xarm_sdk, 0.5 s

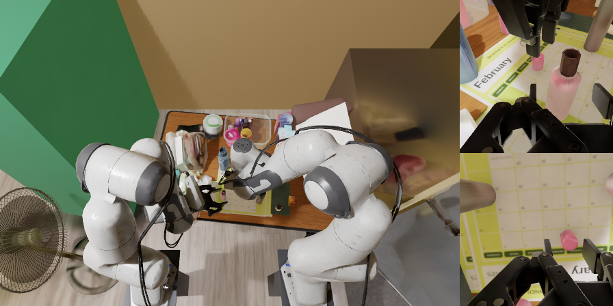R 362 -51 46, -2 -1 -100, 18 98 -1, 40. L 301 27 44, 36 -83 -44, -91 -41 2, 65. Camera -92 5 1207, 47 -1 -88, -1 -100 1
right.set_servo_cartesian([362.0, -51.2, 45.7, -179.3, -1.0, 169.8])
right.set_gripper_position(388)
left.set_servo_cartesian([300.5, 26.7, 44.1, 177.6, -64.2, -63.8])
left.set_gripper_position(627)

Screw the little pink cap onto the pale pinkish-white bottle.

right.set_servo_cartesian([361.5, -45.8, 42.8, -179.9, 0.0, 170.1])
right.set_gripper_position(389)
left.set_servo_cartesian([303.9, 19.9, 45.1, 180.1, -65.2, -66.2])
left.set_gripper_position(624)
